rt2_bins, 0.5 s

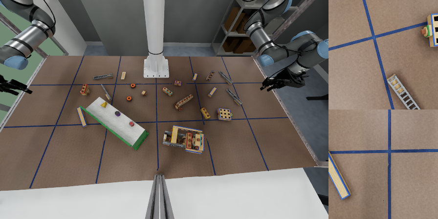R 453 -828 238, 3 12 -99, 1 -99 -12, 88. L 461 793 241, 3 -2 -100, -26 -96 1, 46. Camera 857 1 809, -41 7 -91, 6 100 5

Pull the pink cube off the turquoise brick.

0 128 128 128 128 128 128 0 124 106 127 127 128 116 119
